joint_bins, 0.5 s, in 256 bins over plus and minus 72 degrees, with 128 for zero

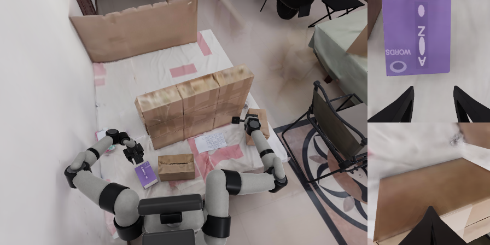R joints -22 67 -18 -96 -25 24 -63, 508 -480 143, 29 -19 -94, 90 -27 34, 0. L joints -62 50 -75 -79 -11 -44 -76, 359 217 113, -36 -3 -93, -42 90 14, 45. Camera -116 -43 1228, 54 -3 -84, -9 -100 -2

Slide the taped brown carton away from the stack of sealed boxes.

126 130 127 124 129 131 125 0 128 128 128 128 128 128 128 128
